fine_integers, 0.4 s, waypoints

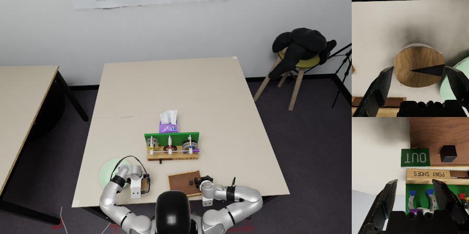R 247 -143 89, 63 6 -77, -9 100 1, 53. L 253 183 58, 0 1 -100, 2 100 1, 81. Camera -88 2 1150, 57 -3 -82, -7 -100 -1
24729,-14336,8857,-1039,24499,472,5326,25313,18300,5770,242,31376,83,8064

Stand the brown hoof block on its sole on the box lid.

24727,-14321,8845,-1032,24497,466,5320,25393,18298,4687,286,31338,48,8178
